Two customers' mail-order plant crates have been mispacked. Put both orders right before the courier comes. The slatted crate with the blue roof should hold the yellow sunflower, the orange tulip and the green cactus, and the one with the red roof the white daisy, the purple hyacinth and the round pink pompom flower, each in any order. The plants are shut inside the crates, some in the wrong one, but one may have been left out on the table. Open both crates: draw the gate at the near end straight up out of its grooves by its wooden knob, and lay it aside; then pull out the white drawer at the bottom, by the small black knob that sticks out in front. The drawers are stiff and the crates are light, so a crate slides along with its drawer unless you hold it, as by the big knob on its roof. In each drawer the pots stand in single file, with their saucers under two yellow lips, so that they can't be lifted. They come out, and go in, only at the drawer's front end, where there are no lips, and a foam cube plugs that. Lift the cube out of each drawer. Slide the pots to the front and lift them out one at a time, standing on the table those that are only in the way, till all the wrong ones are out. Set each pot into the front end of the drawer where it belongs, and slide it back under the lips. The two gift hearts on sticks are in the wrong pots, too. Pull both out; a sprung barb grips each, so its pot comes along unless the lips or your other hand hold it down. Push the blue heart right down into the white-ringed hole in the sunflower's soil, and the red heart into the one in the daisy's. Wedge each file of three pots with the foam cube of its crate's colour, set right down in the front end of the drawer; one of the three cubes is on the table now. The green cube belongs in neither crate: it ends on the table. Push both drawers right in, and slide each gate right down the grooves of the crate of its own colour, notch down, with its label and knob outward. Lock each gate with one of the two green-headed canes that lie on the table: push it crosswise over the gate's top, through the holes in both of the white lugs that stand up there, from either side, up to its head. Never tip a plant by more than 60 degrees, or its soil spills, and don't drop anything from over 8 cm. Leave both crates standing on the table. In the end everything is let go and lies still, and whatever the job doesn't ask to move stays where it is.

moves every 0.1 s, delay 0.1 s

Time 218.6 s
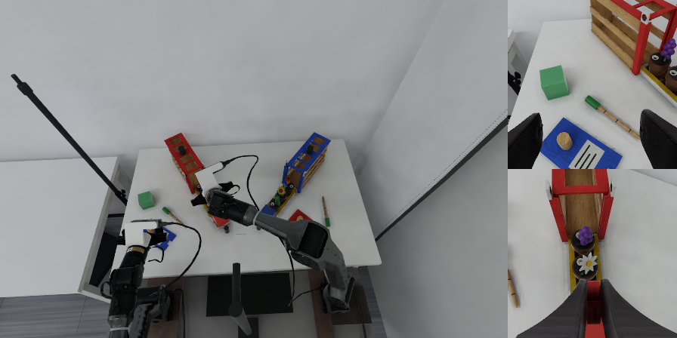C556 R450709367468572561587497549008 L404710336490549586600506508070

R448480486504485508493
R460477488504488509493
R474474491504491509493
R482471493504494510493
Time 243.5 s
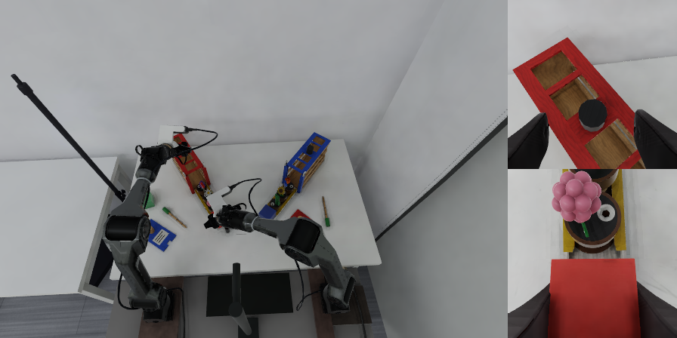C556 R458745358474588541585501553045 L416709416505570571600500494061

R497496499
R498497499
hold
hold
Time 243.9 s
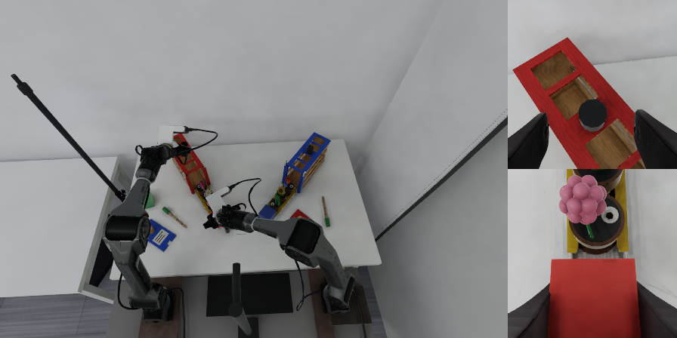C556 R458745357473587541585501553045 L416709416505570571600500494061

hold
R499502504
R498504507500501500500
R498505510
R499508512500502499500
R501509510
R502508507
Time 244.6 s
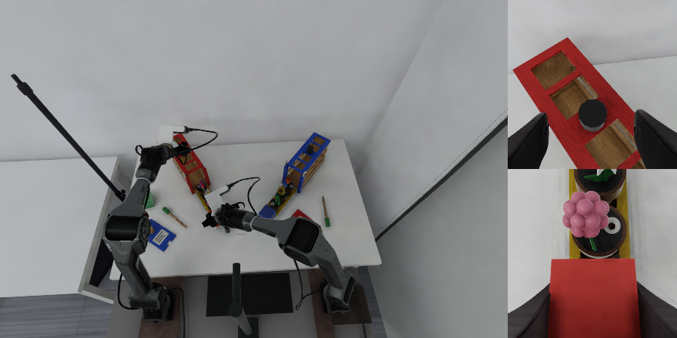C556 R456745359472587542585502553045 L416709416505570571600500494061

R503510505
R503512505498502498500
R501513506498502498500
R501513507498502498500
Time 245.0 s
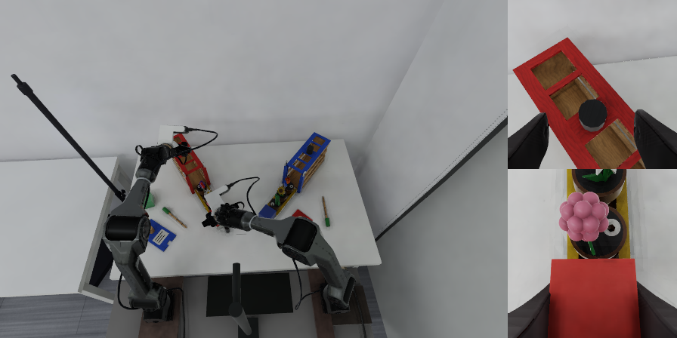C556 R456746360473587542585501553045 L416709416505570571600500494061

R500511508499502499500
R500510509
R500510507500502500500
R501510504502501500500
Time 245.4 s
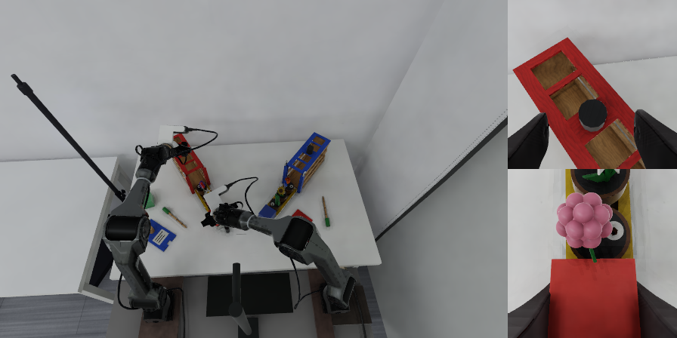C556 R455748361473587542585501553045 L416709416505570571600500494061

R503510501505500502500
R504511499507499504500
R505511498508499504500
R506510497507499504500
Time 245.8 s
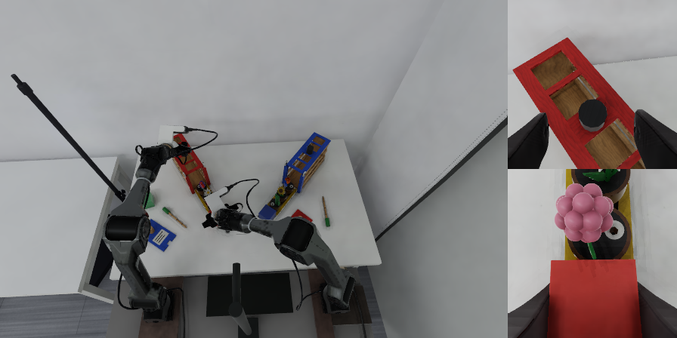C556 R455749361470583547584500554045 L416709416505570571600500494061

R506509497505500502500
R505508497503500501500
R505508497
R506508498
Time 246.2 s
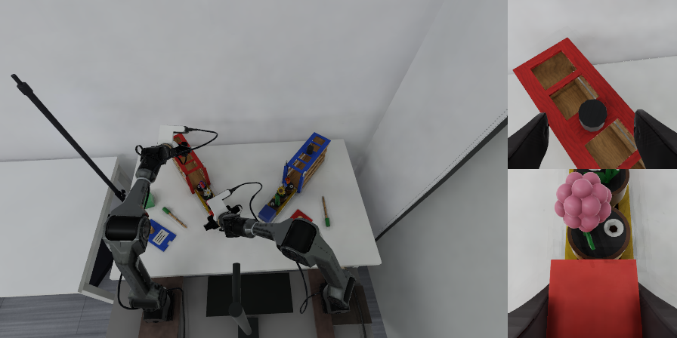C556 R455750361465578552583501555045 L416709416505570571600500494061

R506507499
R507508499499502497500
R507508499499502497500
R507507499499502498500
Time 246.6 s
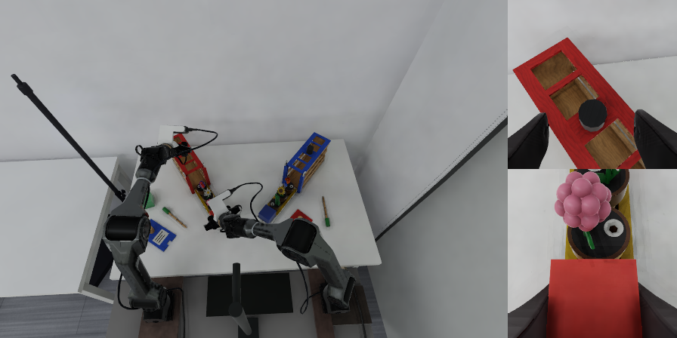C556 R455750361464577552583501555045 L416709416505570571600500494061

R506507499
R505506499
R504505500
R504504500
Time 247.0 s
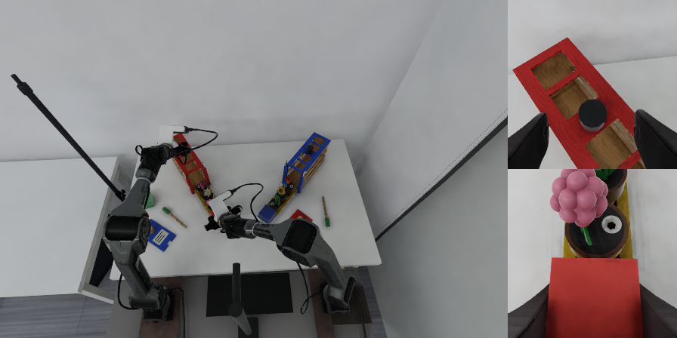C556 R456750361464578552584502555045 L416709416505570571600500494061

R504504500
R503504500
R502503500
R502503500
R502503500
R502503500
R502503500
R502502499
R502502500
R501502500
R501497500
R501492499501500501500
R502488501
R502485503501502502500
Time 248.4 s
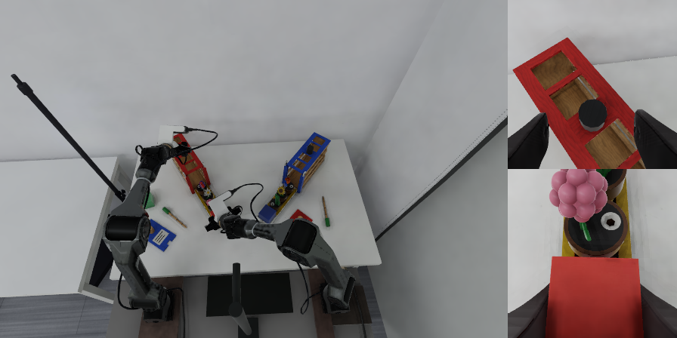C556 R457751361466578552584500555045 L416709416505570571600500494061

R499480505499502501500
R498475506497504501500
R496472504494503501500
R494470501492503501500
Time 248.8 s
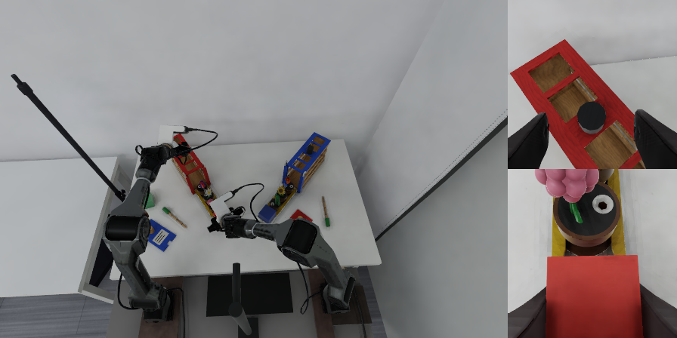C556 R460752360473582550584496554045 L416709416505570571600500494061

R491471500492501503500
R489473499494500505500
R488475502497500507500
R487476505500500508500
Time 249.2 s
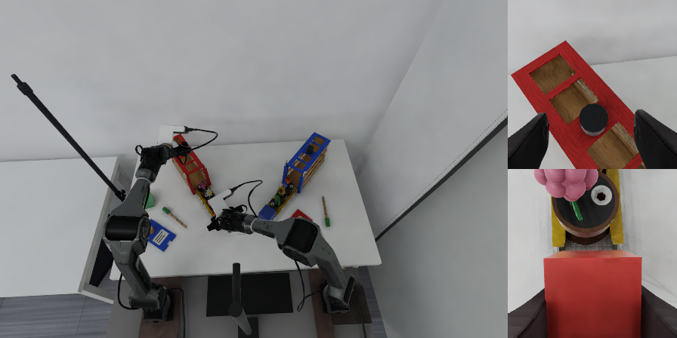C556 R461750357479589541585496553045 L416709416505570571600500494061

R487476508502501508500
R486476508503501509500
R486476509503501509500
R486477508503501509500
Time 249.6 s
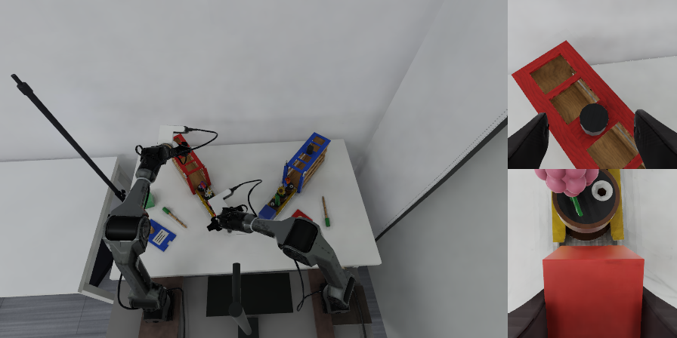C556 R461750357479590539585496553045 L416709416505570571600500494061

R488479508503501508500
R491484506502500506500
R493491504501500505500
R495496502501500503500
